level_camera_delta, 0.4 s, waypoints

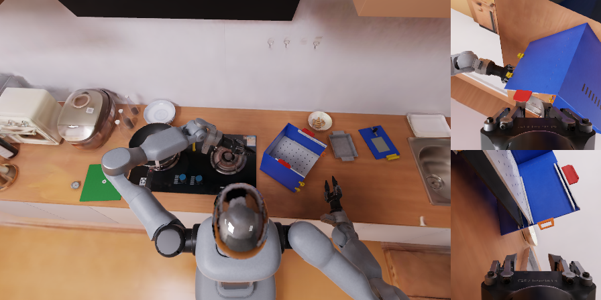R 519 1177 481, 6 13 99, 34 -93 11, 49. L 113 1011 551, 88 44 -17, -4 42 90, 24. Camera 1257, -2 87 49, 100 2 0

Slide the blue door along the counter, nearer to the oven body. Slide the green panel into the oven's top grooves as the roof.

R585489536482534534501 L413496503477454507501
